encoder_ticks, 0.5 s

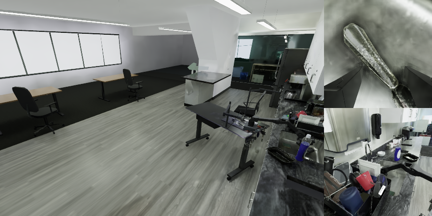R joints -7 168 134 -31 -24 -40, 612 -7 17, 43 35 -83, 62 -79 -1, 54. Camera 208 -2235 1180, -56 73 -38, 79 61 0
1967,3961,3572,1692,1779,1594,54

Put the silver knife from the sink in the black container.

1967,3969,3576,1696,1779,1595,54
